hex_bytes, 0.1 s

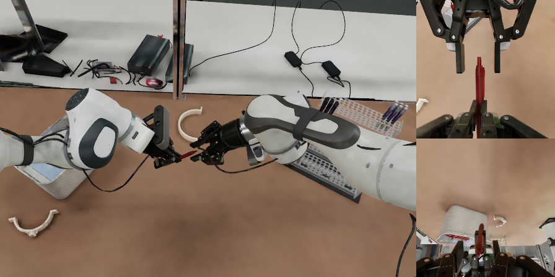R 32 799 505, -77 64 -5, 6 0 -100, 44. L -21 831 501, 64 76 4, 6 0 -100, 9. Camera 1097, 7 82 57, 100 -9 0

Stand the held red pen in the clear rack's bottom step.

8017FC7F98008008007F9800800800800800800FFA
